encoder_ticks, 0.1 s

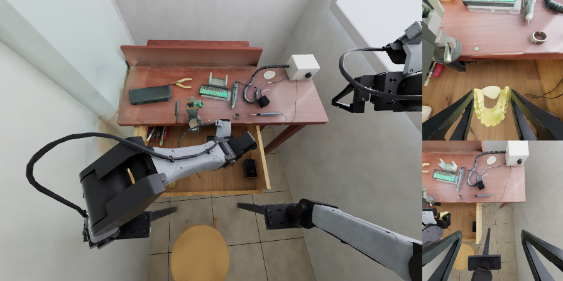R joints -14 76 99 -85 -5 -12, 268 -360 318, 48 -3 -88, -2 -100 2, 98. L joints -62 126 83 -26 -39 -54, 313 -54 16, 69 5 -72, 1 -100 -7, 60. Camera 70 5 574, 39 -5 -92, -5 -100 3
1893,2912,3176,1082,1990,1914,98,1338,3487,2990,1757,1599,1437,60

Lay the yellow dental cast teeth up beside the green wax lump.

1893,2912,3176,1082,1990,1914,98,1374,3478,3072,1770,1565,1491,48
